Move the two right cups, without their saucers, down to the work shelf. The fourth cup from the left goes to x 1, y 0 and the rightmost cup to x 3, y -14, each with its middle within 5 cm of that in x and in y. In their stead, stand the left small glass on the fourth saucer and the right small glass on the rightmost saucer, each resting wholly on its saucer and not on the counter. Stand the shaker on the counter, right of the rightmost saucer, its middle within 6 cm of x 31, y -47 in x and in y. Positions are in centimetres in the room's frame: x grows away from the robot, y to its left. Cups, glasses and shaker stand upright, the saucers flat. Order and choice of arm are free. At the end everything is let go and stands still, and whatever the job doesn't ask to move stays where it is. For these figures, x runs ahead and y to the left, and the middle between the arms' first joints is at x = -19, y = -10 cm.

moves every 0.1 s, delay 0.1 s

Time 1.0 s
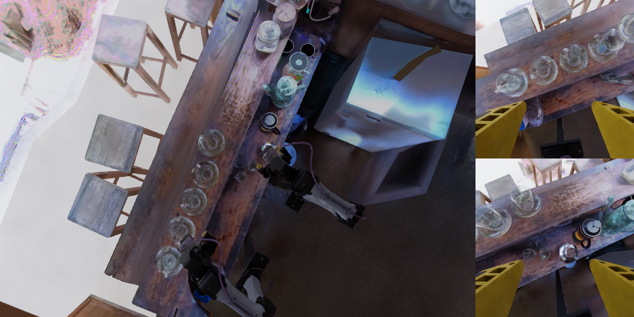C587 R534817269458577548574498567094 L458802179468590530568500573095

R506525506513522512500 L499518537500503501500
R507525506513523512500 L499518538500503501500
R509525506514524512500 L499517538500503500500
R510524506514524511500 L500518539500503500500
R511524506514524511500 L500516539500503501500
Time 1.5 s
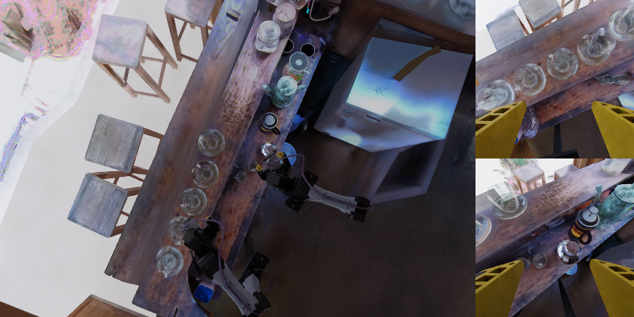C587 R536833266464567565586496551094 L459810194472591531574500567095

R512524506515525511500 L499513540501504502500
R512526505515524511500 L498510541501504502500
R512528504515524510500 L497509542502504502500
R512526505516524511500 L498509542502504502500
R509521505514519511500 L500511541502504502500
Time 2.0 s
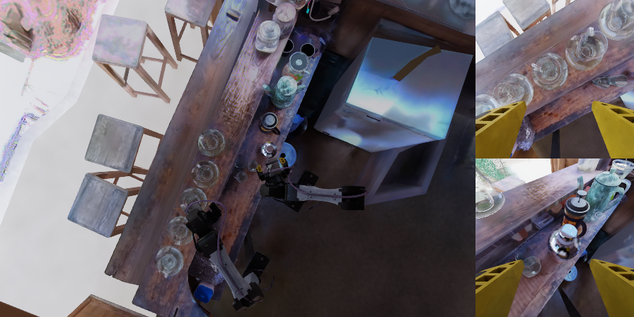C587 R540848265478557579595493531094 L461818209476592532579500561095

R506518505512515512500 L500511542501505502500
R503505506509510513500 L500511542501505502500
R500497505507506510500 L499511542501505502500
R500492504506504507500 L500512541501505502500
R503493503505502503500 L501512539501505501500
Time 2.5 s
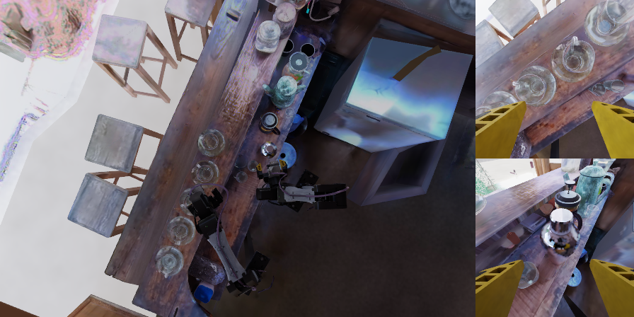C587 R541856266485549586599499517094 L462825225479592533584500554095

R505494503505502501500 L500508529501503501500
R505495503505501499500 L500507525501503501500
R505496502504501499500 L500506523501503501500
R504498502 L501506524501503501500
R504499501 L502507521500503501500
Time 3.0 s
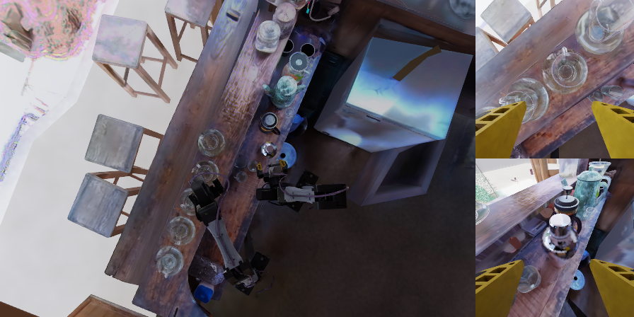C587 R541855266485546588599502515094 L463829236480592535586500551095

R503500501 L502508516
L501508511
L500508509500502501500
L499508508
L499510508
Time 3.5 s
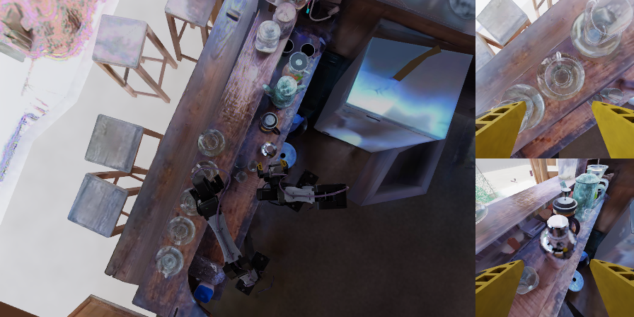C587 R542854267486545588599501515094 L463832240481592535587500549095

L500512508
L501511506
L502509505
L502507503
L501507502
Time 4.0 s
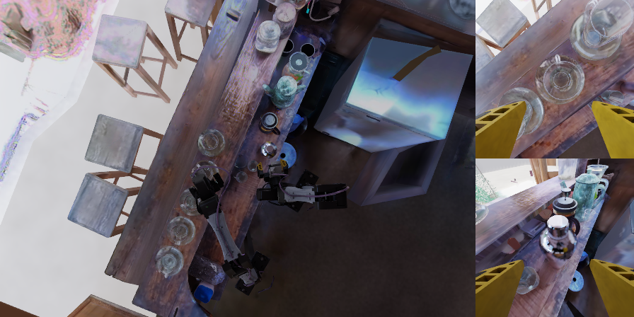C587 R542854267486545588599501515094 L463833242480591536587500548095

L501508501
L501508501
L501507501
L501505500
L500502500
hold
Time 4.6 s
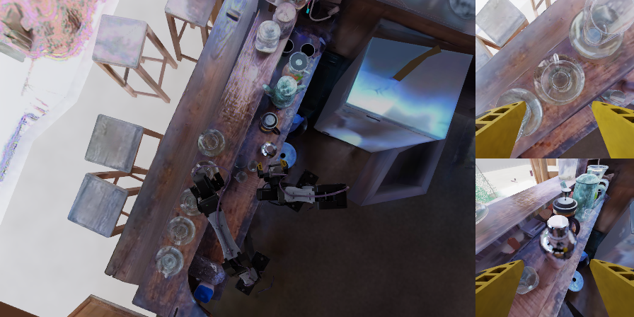C587 R542854267486545588599501515094 L463835242481592535588500548095

hold
R500508505499504500500 L500505507
R500515512499508500500 L500509514
R498524516499510500500 L499517517
R493528516499510502500 L497520516
R488525518500510505500 L494519513
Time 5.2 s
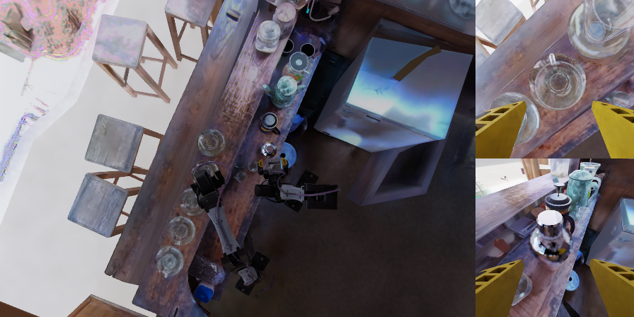C587 R544860270496545589600495507094 L464841245482593533589501546095

R484521522500512507500 L492517513503499500500
R481513524501513509500 L493517511
R482508524501513509500 L494517509
R489506520500510506500 L495511507
R494505516500508504500 L495506507
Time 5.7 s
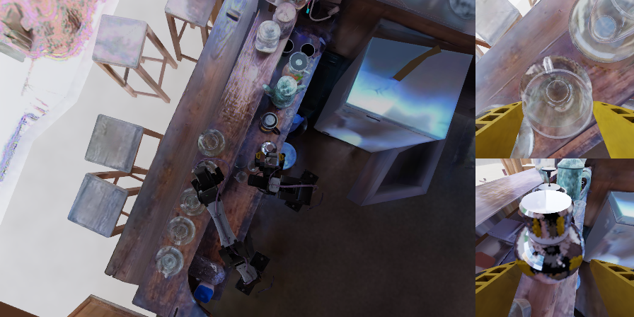C587 R543867279510545589599498490094 L462849249482592533589501546095

R496505511500506503500 L496503506
R495505508500504502500 L496502505
R495504506500503502500 L497501504
R496503505500503502500 L497499503
R496502504500502502500 L497498503
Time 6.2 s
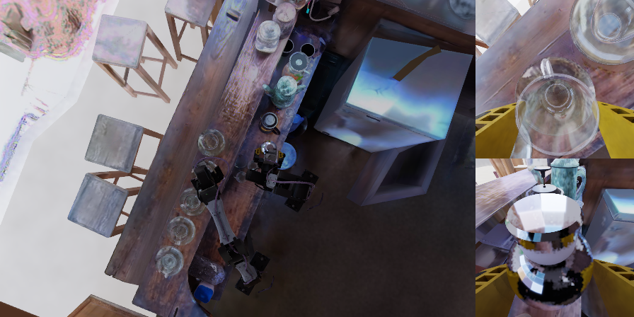C587 R543868282515545588599499483094 L462852250481592534589501546095

R496503503 L497498503
R497503503 L498499503501499500494
R497503503 L499498503501499500494
R497503503499502501494 L499497503502499500488
R496502502499501501494 L497495503502499500488
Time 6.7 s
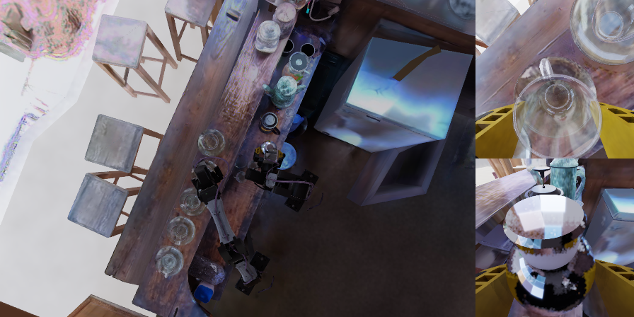C587 R543868283516545588598499482093 L462853250481592534589501546087

R497501501499501501488 L498495502502499500488
R500502499499500500488 L499496502501499500488
R502502499499500500488 L500496502501499500488
R501502499499500500488 L499496502501500500494
R501502499499500500494 L499497501501500500494
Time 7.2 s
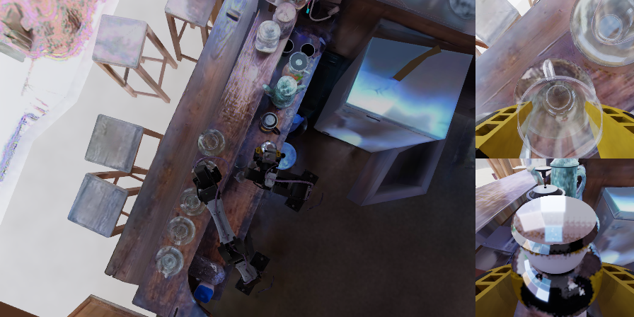C587 R541868283516545588598501482083 L462852250481592534588501547076

R501502499499500500494 L499497501501500500494
R501494499499500500494 L500490501501500500504
R501487499499500500504 L500483501
R501475499 L500472501
R500464500 L500465500
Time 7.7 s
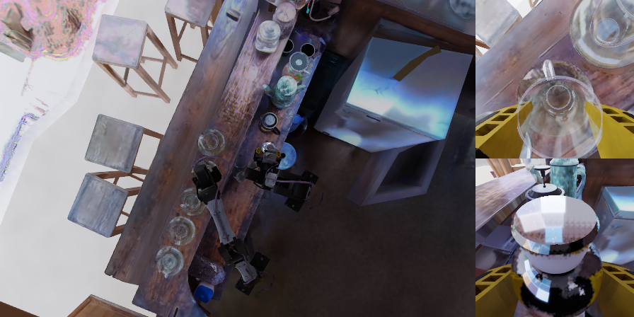C587 R542868283516547587598500482083 L461850251481592535588501547076

R499454502503501501500 L501467498
R498451504505501500500 L502472496
R500456504505501499500 L503484494
R502463503504501498500 L503492493
R502469503504501498500 L502497495
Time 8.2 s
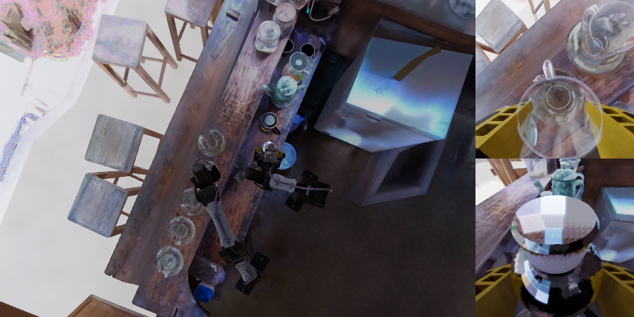C587 R541855282515549586598501482083 L461840252480591536588500547076

R501472503505501499500 L502497496
R499474504505501500500 L501496498
R498475504506501502500 L501496499
R496474505506500503500 L500496499
R495473505506500503500 L500496499
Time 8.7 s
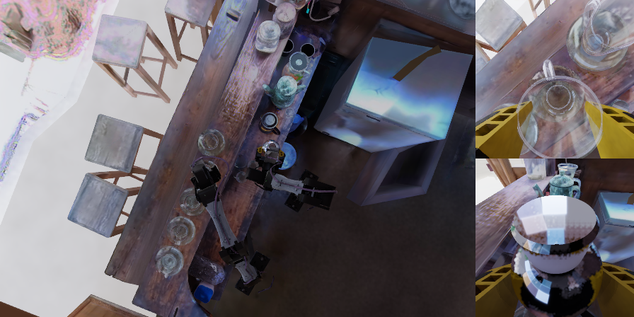C587 R543851282518550585598496482083 L461840251481592535588501547076

R495472505506500503500 L500496499
R494474505506501503500 L500496499
R496478505506501503500 L500496499
R496481505506500503500 L500496499
R496482505506500503500 L500496499
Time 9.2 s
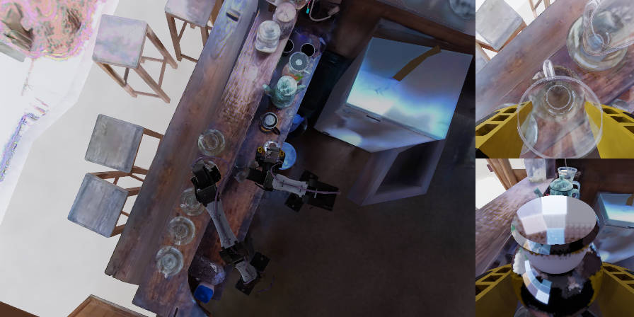C587 R543848282518550585598497482083 L461840251481592534588501547076

R496482505506500503500 L500496499
R496483505506500503500 L500496499
R496485505506500503500 L500496499
R497487504505501501500 L500497499
R498491504505501500500 L500498499
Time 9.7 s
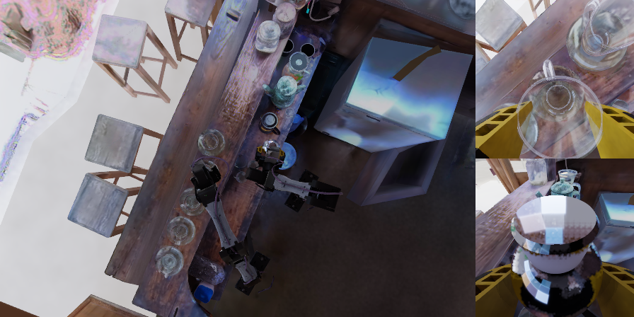C587 R542846282516549586598500482083 L461840251481592535588501547076

R499494503504501500500
R501498501
hold
hold
R500502500
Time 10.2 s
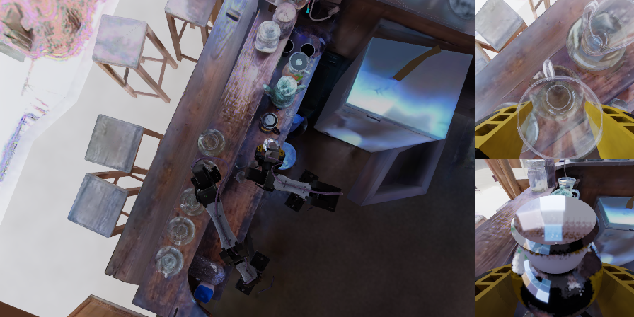C587 R542843283517545588598501481083 L461839251481592535588501547076

R500502499
R501503499
R501503499
R501502500
R501502500
R501502499
R500493499 L501494497
R500484500 L503488494
R497470503499498500500 L509490482
R492457506500496501500 L514494471
R484453511500492502500 L518499464
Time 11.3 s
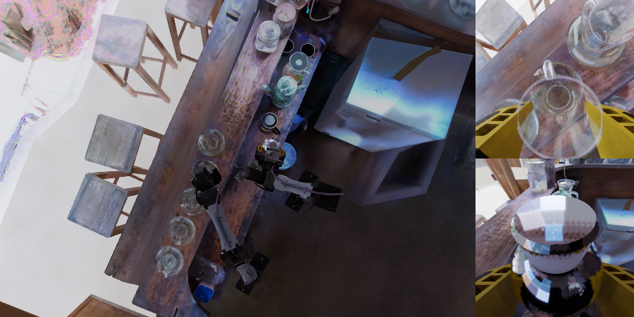C587 R541839283517545588598500481083 L463838247481592534588501547076

R481458515499489500500 L516501469
R475469520498484498500 L514502474504500502500
R467475523497480498500 L514503475504500502500
R457480527497477501500 L514504475504500502500
R449480529498474503500 L515504475504500502500
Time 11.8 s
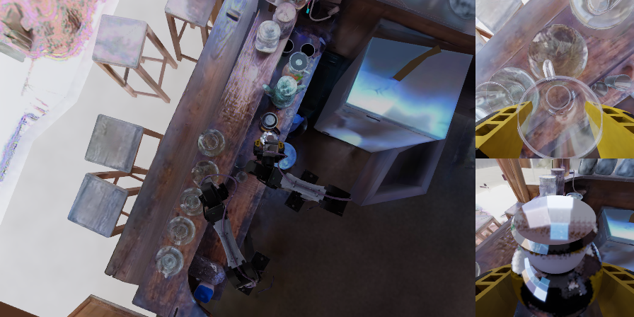C587 R537828290510545589600496491083 L471841229482593532588501547076

R443481531499472505500 L515504475504500501500
R440482531500471506500 L515504475504500501500
R438481531501470507500 L516505474503500501500
R438478531502470509500 L517506473503500501500
R437474531502469510500 L517507473
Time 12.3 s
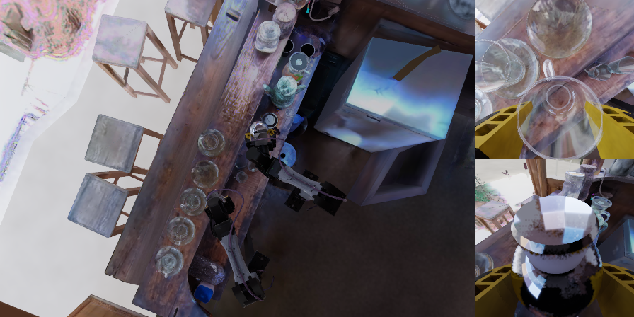C587 R526828300493549587599492512083 L477843216482593533588501547076

R436472531503469510500 L517508472
R436470530504468511500 L517510473
R436470529504468511500 L517512473
R437469528504468511500 L517515474
R437467528505468511500 L517518474
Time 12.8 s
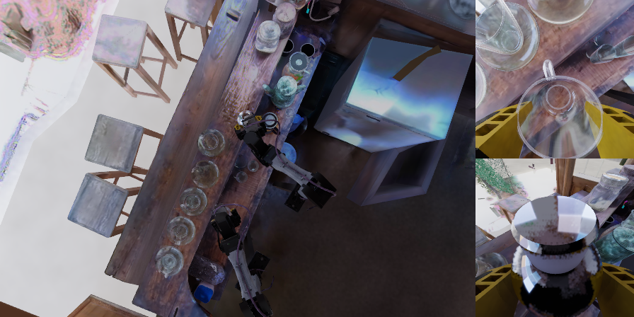C587 R510828314470554579592494539083 L485847199481592534588500548076

R440470525506469512500 L516522476
R444474521506471512500 L514524477
R455481513506476511500 L512528481
R463485508506480511500 L510530484
R470483504507484511500 L508534488
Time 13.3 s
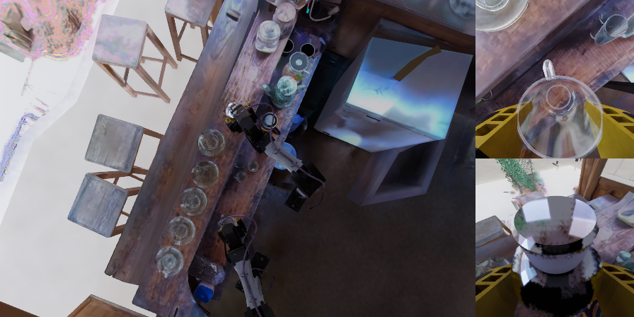C587 R498831322453556568581497559083 L492856186482592534588500547076

R474481504508487512500 L506535491
R477484503507489511500 L504536496502500502500
R480488501506490510500 L502538500502500502500
R482492500505491510500 L500540503
R484494498505491509500 L498537505503500502500
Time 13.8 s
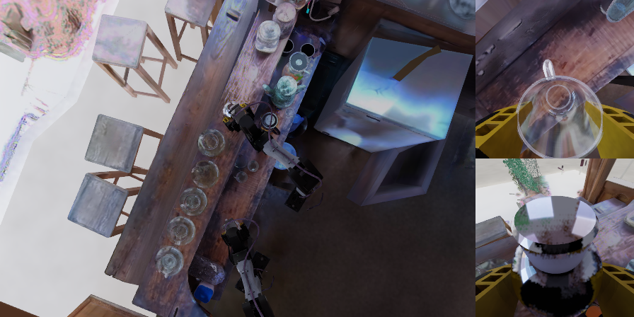C587 R495832324449553567578497562083 L496872179483593533588499547076

R485495498504491508500 L497526509504500503500
R486497497503491507500 L496520512505500503500
R486499496502491506500 L496517512504500503500
R487500495502491506500 L497518508502500502500
R488501495501491505500 L499516504
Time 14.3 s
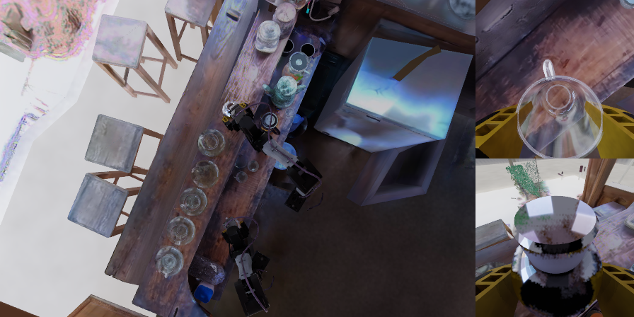C587 R494833325447549569578497562083 L495882180482592535588499547076

R488500494501491505500 L499514502
R488501494500491504500 L500513501
R489500494500491504500 L500515499
R489501494500491504500 L501514497
R490500494500492504500 L501514497
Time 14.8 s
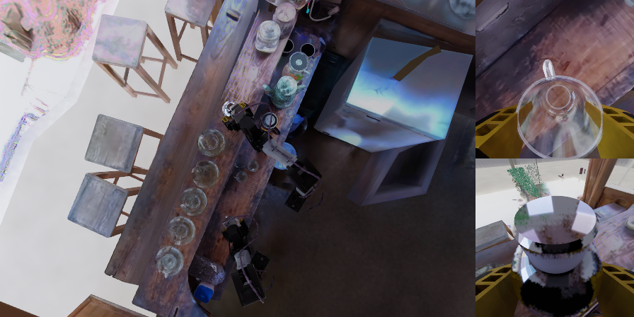C587 R493833325446548569578498563083 L495885182482591537588499547076

R491500494499493503500 L501513497
R492500494499494502500 L501512497
R494500495499496501500 L502510496
R497500497 L502508496
R498500498 L502508495
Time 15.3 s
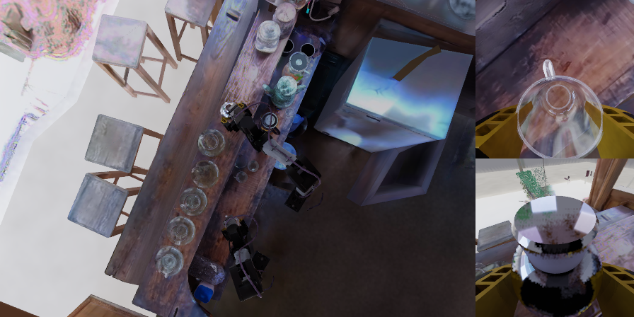C587 R491833324440546565574500568083 L494887183481591538588499547076

L503508494497500500500
L503509493497500500500
L502507494497500500500
L500504496
hold
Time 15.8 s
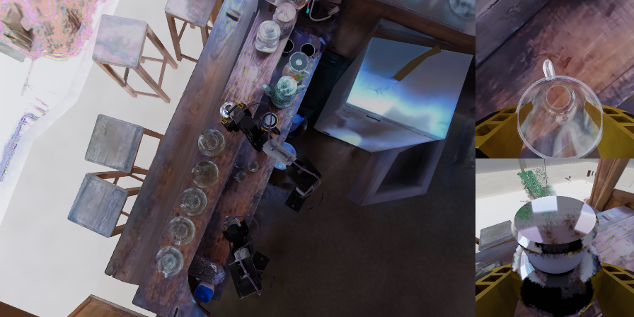C587 R490833324440546565573500568083 L495889181482592536588499547076

hold
hold
hold
hold
R501500501500500500514 L500500500500500500519
R501500501500500500512 L500500500500500500519
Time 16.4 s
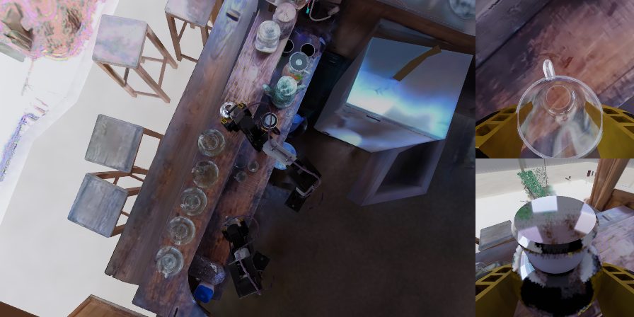C587 R490833324440546565573500568084 L495889181481591536588500547079

R501500500500500500509 L501500500500500500513
L501501498
L501501498
L501501498
R507495493 L503492494
R513490486 L506482490
R521483477 L508470486
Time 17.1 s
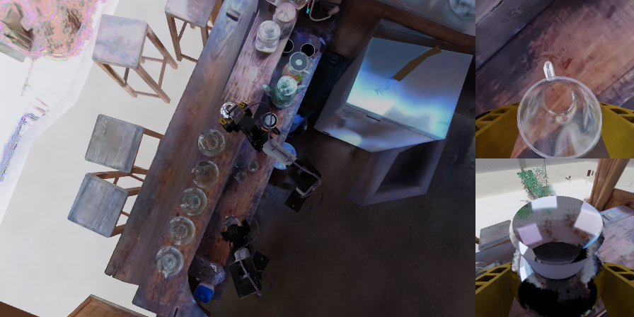C587 R491834323440547565573500568094 L495888181481591536588500547094

R524472473 L509465482
R522471469502502502500 L508467474495500498500
R520480466501504501500 L508472467492500497500
R514498461499506499500 L503475464490500496500
R510509460497509498500 L497475466490500496500
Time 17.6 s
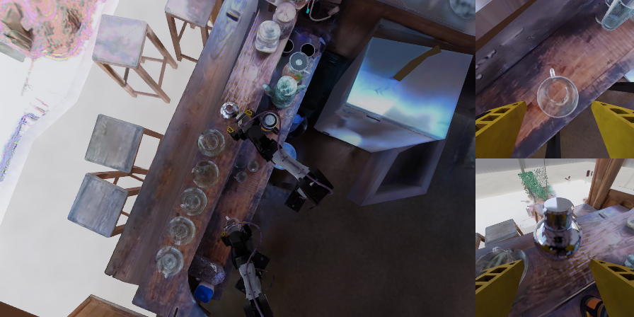C587 R499827311440547565574500568094 L496871179478588543588499547094

R508514462497511498500 L491472471491501496500
R510512465498513498500 L490471475493503496500
R511510466499515499500 L490471477494505496500
R512508467499516500500 L491470479496506496500
R513508468499516500500 L491468481497507496500
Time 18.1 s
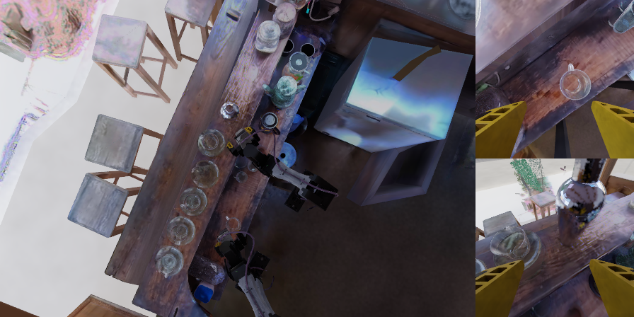C587 R500835294447553567578500562094 L488859170476590536585502552094

R514509469499517500500 L491466483498507496500
R515510469499517500500 L491465485499508496500
R515511468499517500500 L491465486499508497500
R517512469499517499500 L493468487500508497500
R517513469499518499500 L495472489500507496500
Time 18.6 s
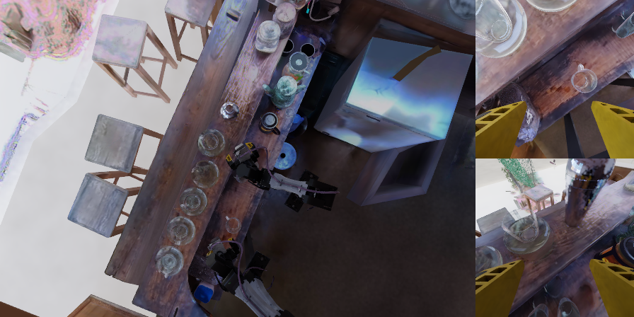C587 R500840278456556570585501553094 L479845163476591534585503552094

R518516469499518498500 L501483494501507496500
R517517469499518497500 L506491498501506496500
R514513470500517498496 L509495501502506497500
R512509471500517500500 L507495502502504498500
R513509470501517500500 L504494503502503499500
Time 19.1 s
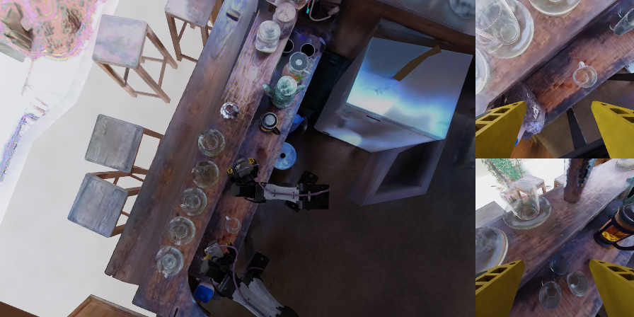C587 R503849262468561572591500541092 L478841160480592533587502549094

R515511470501517499500 L503494503503502499500
R515511470501517499500 L502494503503502499500
R516511471501517499500 L501495502
R517513473502516498500 L501497501
R517515477503514498500 L500498501
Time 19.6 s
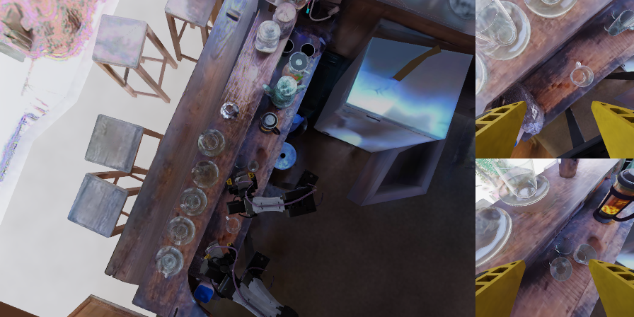C587 R503856246478565572596502527091 L479840161482592536588499547094

R516510487504511498500
R514511493503508498500
R511511496503506498500
R508514495503504498500
R507513494502503497500
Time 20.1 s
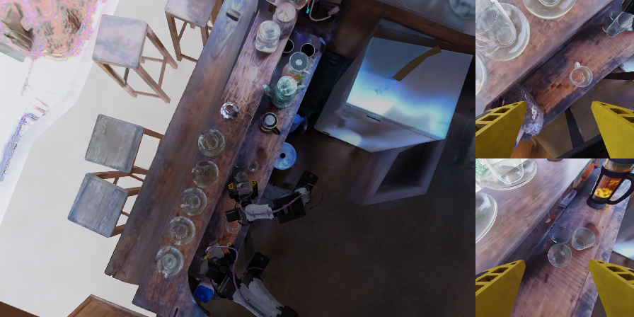C587 R506863240486565574599503516091 L479840161482591536588499547094

R506510496502502497500
R504507498502501498500
R503506499502501498500
R503506499503500498500
R503507499503500498500
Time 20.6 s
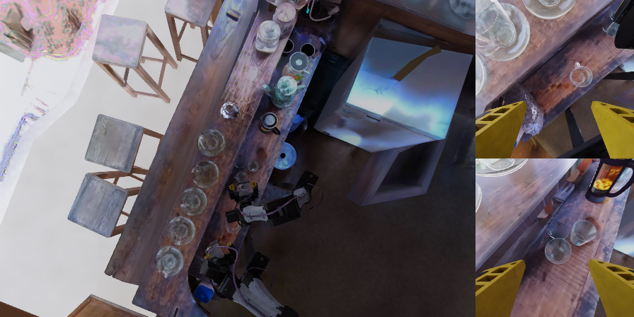C587 R507868239488566574599502513091 L479840161482591536588499547094

R503507499503499498500
R503504500503499497500
R504501501503499497500
R505499501503499497500
R505499501503499497500
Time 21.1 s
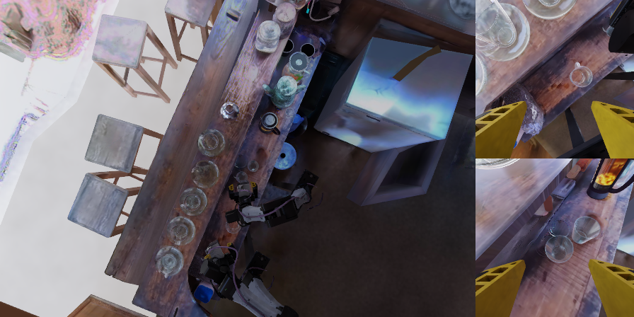C587 R506871238488566574599503513091 L479840161482591536588499547094

R506499501503499496500
R506498502503499496500
R506498502503500496500
R506498503503500496500
R504498502503500497500
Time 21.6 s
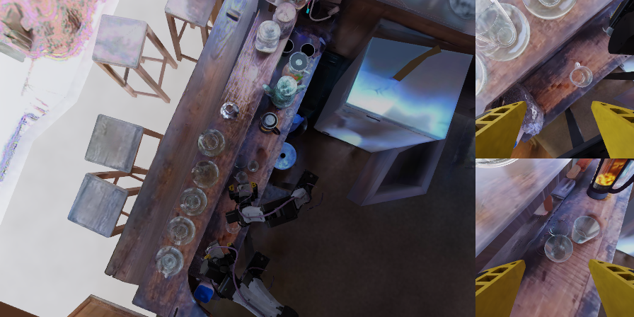C587 R507871238489566575599502513091 L479840161482591536588499547094

R501497501
R499497501
R498497501
R498498501
R498499501
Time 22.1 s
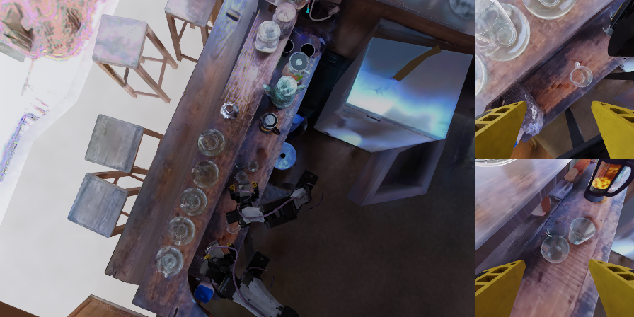C587 R508871238490565576599499513091 L479840161482591536588499547094

hold
hold
hold
hold
R499509507
R497516513
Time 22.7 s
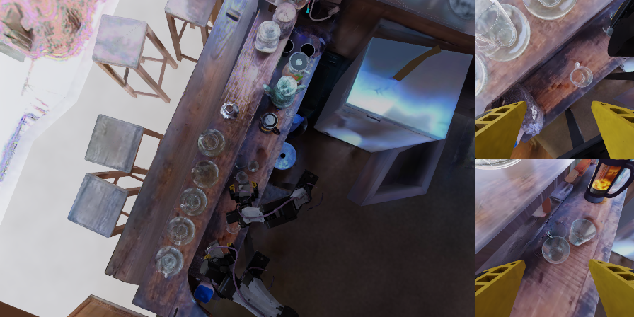C587 R508871238490564576599500514091 L479840161482591536588499547094

R497527516
R500534519
R500532516
R497526513
R495518511499499503500
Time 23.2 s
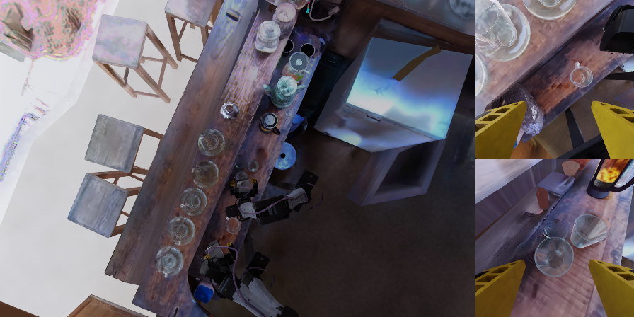C587 R508881243491564576599498513091 L479840161482591536588499547094

R495515510499499503500
R498512509
R499511508
R501508506
R502506505
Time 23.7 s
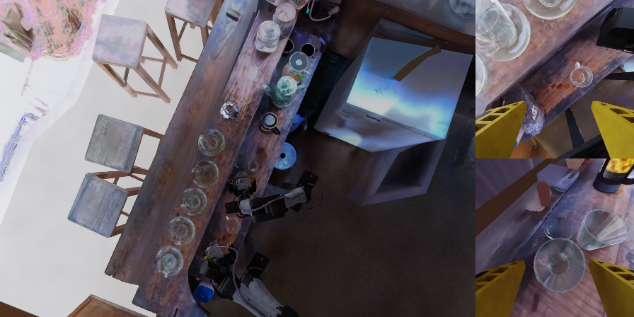C587 R506885246489564576599501513091 L479840161482591536588499547094

R503504505500499499494
R504504505500500499494
R504504505500500499488
R505503505500500499489
R505503505500500499488
